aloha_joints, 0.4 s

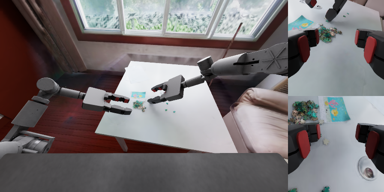R joints 8 90 92 46 -120 -46 61, 703 -70 36, 32 64 -70, 94 -29 16, 106. L joints -116 -71 107 -87 -81 80 50, 575 114 70, 11 -87 -48, -97 -20 16, 106. Torso joints 474. Base. Camera 139 -1 665, 67 0 -75, 0 -100 0
[-2.032, -1.240, 1.860, -1.526, -1.409, 1.393, 0.878, 1.00, 0.135, 1.575, 1.597, 0.809, -2.099, -0.801, 1.073, 1.00, 0.474, 0.000, 0.000, 0.000]

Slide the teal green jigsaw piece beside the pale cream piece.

[-2.032, -1.240, 1.860, -1.526, -1.409, 1.393, 0.878, 1.00, 0.176, 1.540, 1.561, 0.903, -2.035, -0.821, 0.975, 1.00, 0.474, 0.000, 0.000, -0.001]
